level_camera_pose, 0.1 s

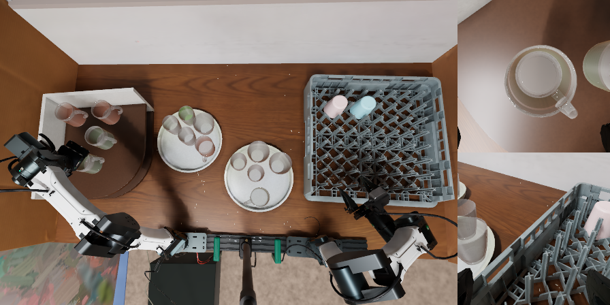R 343 835 58, -47 25 84, 87 0 49, 72. L -563 793 133, -28 94 17, 52 0 86, 90. Camera 1042, -6 98 20, 100 6 0
R586709264453525584587500549072 L359698283472594517552500586090

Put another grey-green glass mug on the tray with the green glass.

R586709264453525584587500549073 L359699283472594517552500586091
